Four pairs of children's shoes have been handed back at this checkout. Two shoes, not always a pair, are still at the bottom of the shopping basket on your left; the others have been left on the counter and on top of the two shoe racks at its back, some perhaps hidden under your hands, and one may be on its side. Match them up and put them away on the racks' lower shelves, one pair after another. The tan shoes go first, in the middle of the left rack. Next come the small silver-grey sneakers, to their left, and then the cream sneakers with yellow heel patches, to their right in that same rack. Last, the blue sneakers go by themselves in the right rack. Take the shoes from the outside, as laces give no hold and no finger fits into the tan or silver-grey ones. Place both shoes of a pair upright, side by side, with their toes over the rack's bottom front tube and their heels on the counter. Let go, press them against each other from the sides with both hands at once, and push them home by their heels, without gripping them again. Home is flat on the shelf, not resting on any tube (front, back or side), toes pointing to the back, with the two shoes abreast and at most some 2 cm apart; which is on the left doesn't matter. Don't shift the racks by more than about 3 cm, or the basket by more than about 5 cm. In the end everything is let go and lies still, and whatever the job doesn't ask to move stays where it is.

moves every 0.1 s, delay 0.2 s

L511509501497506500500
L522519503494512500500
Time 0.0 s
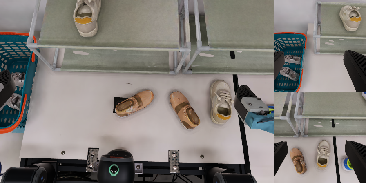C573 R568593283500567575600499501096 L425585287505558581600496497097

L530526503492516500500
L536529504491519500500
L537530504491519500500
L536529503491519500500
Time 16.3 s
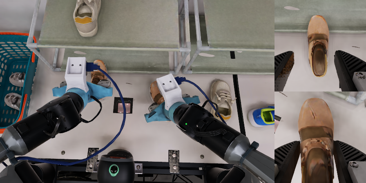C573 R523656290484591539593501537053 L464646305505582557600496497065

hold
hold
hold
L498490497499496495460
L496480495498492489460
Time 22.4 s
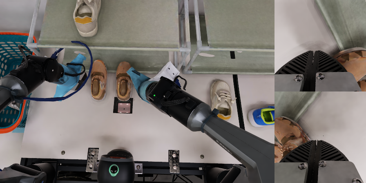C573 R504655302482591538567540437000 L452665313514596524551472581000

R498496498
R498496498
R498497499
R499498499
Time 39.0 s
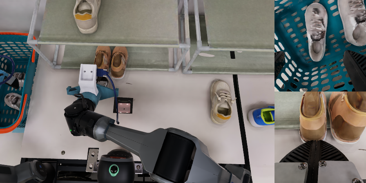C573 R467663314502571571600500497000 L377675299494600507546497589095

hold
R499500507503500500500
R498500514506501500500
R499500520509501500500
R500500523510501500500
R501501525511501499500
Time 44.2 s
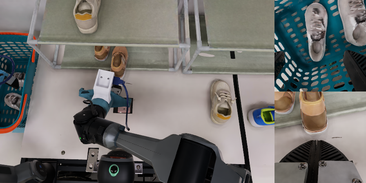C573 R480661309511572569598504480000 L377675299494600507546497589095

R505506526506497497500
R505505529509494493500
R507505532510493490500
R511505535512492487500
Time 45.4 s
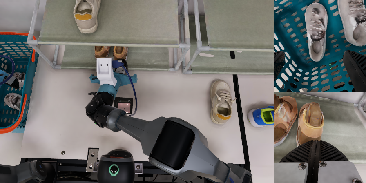C573 R486662333516545588597477494000 L377675299494600507546497589095

R504500487
R503500478498501498500
R502497475497501499500
R501496477496501500500
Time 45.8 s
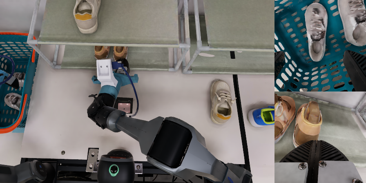C573 R487663332517542589596472495000 L377675299494600507546497589095

R502496481497501499500
R503497485497500498500
R503498487498500498500
R503499489498500498500
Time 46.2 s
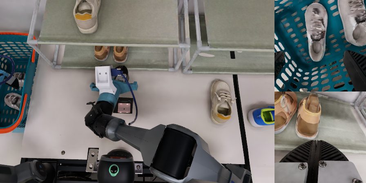C573 R487662324517546587596474496000 L377675299494600507546497589095

R502499490
R502498491498501498500
R502498491
R502498493
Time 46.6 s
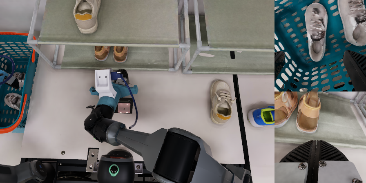C573 R487662321517549586596473496000 L377675299494600507546497589095

R502497496
R502497498
R503498499
R503498500
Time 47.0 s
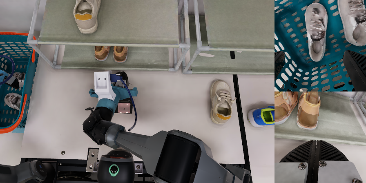C573 R487662319517550585596473496000 L377675299494600507546497589095

R502498500
R501498500
R501499500
hold
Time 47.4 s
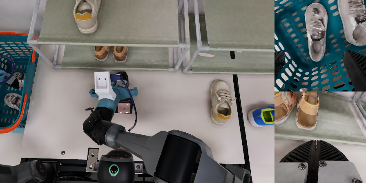C573 R487661319518549585596472496000 L377675299494600507546497589095

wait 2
L499514500501500503500
L497528500502500507500
L496539502503500507500
L497545504503500506500
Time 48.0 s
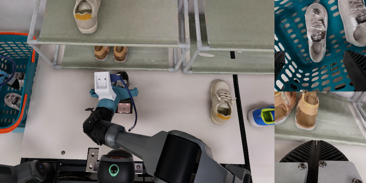C573 R488661319518549585596472496000 L377677299492599507546497589095

L498544505502500503500
L498541506
L498537506
L498535505
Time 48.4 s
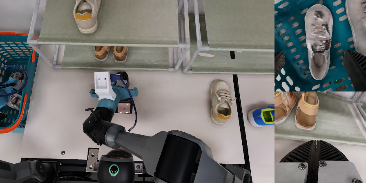C573 R488661319518549585596472496000 L375691299486599510546498589095

L499524504501500500460
L499513503501500500460
L500505502501500500460
L501504501501500500460
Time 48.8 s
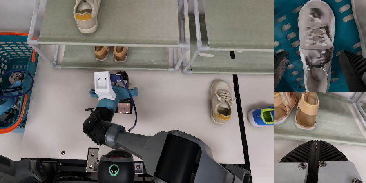C573 R488661319518549585596472496000 L374700300486598510547498588073

L501504501500500500460
L502504500500500500460
L502504500500500500460
L501503500500500500460
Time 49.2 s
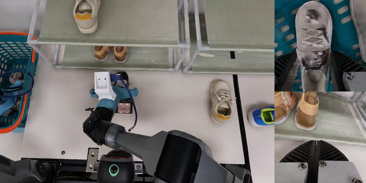C573 R488661319518549585596472496000 L374700300485598511547497588047

L501492500
L501481500
L501471499
L501465500
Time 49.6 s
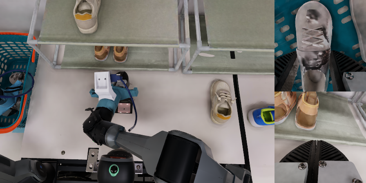C573 R488661319518549585596472496000 L374699300485598511547497588047

L501475500
L500486501
L499493503
L499495504
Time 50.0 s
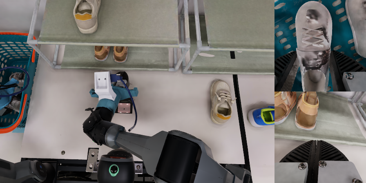C573 R488661319518549585596472496000 L375692299485598510547498588047

L499495505
L498495504
L498495504
L499497503
L500498501
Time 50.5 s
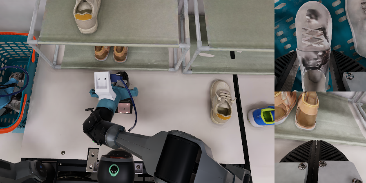C573 R488661319518549585596472496000 L375691299485598510547498588047

L500500500
hold
R504498501496497502500 L499485502502502503490
R509496502492494504500 L497470503504504505490
R511496503489492506500 L497460504506506507490
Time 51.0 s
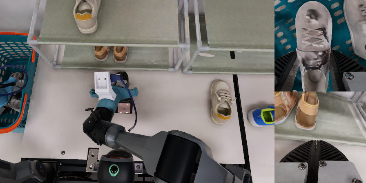C573 R488661319518549585596472496000 L374689300485598511547497588047

R508499503491494505500 L499471501504506506490
R508501501491494505500 L503472498503507506490
R510501499490493505500 L505469496503508507490
R512500499489491506500 L505463496503509508490
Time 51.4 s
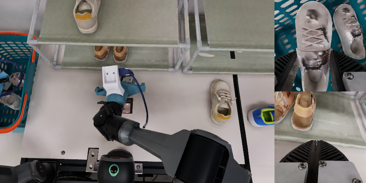C573 R492658319510557581597477504000 L372677302479596519550494586047

R509501500492493505500 L503472498502507506490
R509501498492493506500 L505472496502507507490
R511502496491492506500 L508469495503508508490
R514501495490490507500 L510463494503510509490
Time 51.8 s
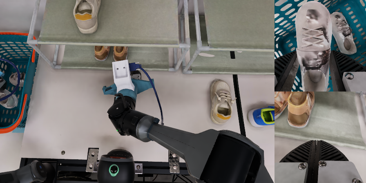C573 R497657319502565576598483512000 L373666302473593526556494582047

R509501496493492506500 L508473496502508507490
R509501494494492507500 L511474494502508507490
R511500492493490509500 L515472492502509508490
R513499491493489510500 L517468491502510508490
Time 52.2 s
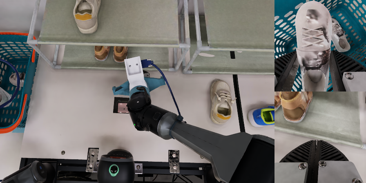C573 R502657317492571570597490521000 L376654301468589532563495577047

R507499494495492507500 L520468491501511508490
R499500496497495504500 L524470490501512508490
R495500498499497503500 L520479492500510507490
R494501498499498503500 L523483492499511506490
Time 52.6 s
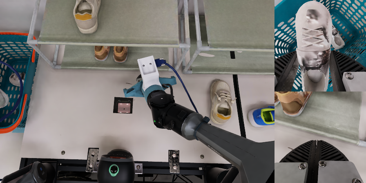C573 R508657315482574565596498528000 L382643298464585539571497570047

R494501499499498502500 L528485492497512505490
R494500500 L535488493496513503490
R496500500 L537491495494514502490
R497499501 L538496498493514501490
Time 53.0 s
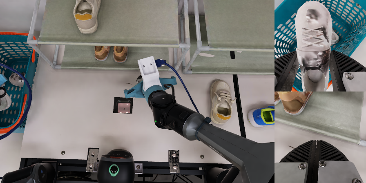C573 R507657315481574564595499530000 L391636295465583543580502560047

R498499501 L539498502493513501490
L539501506494512501490
L538504508493512500490
L537509510493511500490
